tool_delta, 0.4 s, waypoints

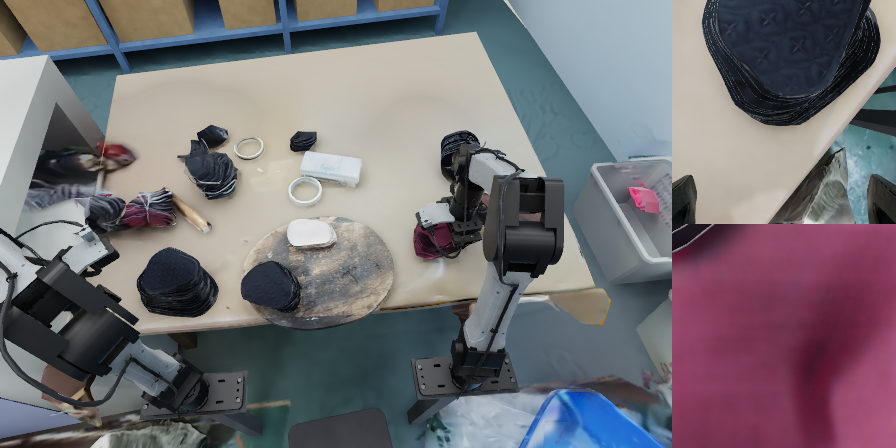R 278 830 506, 0 100 -7, -17 6 98, 80. L -474 710 321, 29 92 28, 69 0 -73, 84. Camera 861, -1 84 54, 100 2 0

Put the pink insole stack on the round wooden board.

R497509476493498500496 L500500500501499501499
